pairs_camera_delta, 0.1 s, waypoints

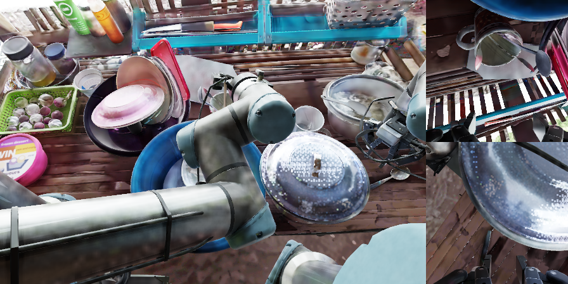R 422 41 662, 4 62 79, -58 -63 52, 36. L 58 -169 676, -12 -44 89, -98 -9 -17, 76. Camera 768, -3 -46 -89

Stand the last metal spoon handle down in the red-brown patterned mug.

R: position x=+35 y=+37 z=+17 rotation rx=+1.9 ry=+9.8 rz=+9.1 | L: position x=+0 y=+0 z=+0 rotation rx=+0.1 ry=+0.1 rz=-0.1 grip=-1
